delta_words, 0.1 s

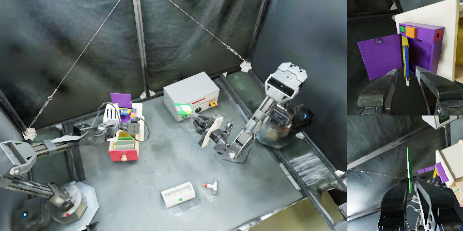R 78 862 654, -62 0 78, -30 92 -24, 5. L -234 903 693, 8 57 82, -9 82 -57, 26. Camera 1075, 0 80 61, 100 0 0

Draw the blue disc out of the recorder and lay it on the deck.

R right 0 close 5 L down 4 away 6 tipaway 0 open 1
